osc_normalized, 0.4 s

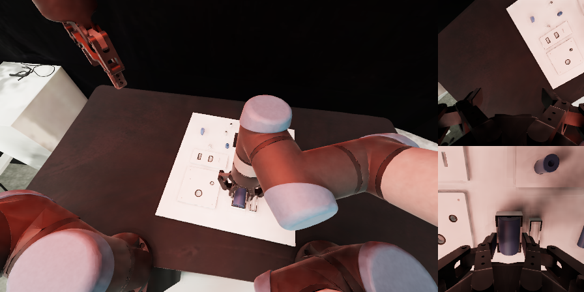R 179 -43 46, -15 2 -99, -17 -99 0, 37. L 332 248 309, 2 1 -100, -67 -74 -2, 85. Camera 26 23 548, 52 0 -85, 3 -100 2

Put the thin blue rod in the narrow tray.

[0.000, 0.000, 0.048, 0.000, 0.003, 0.000, -0.05, 0.000, 0.000, 0.000, 0.000, 0.000, 0.000, -1.00]
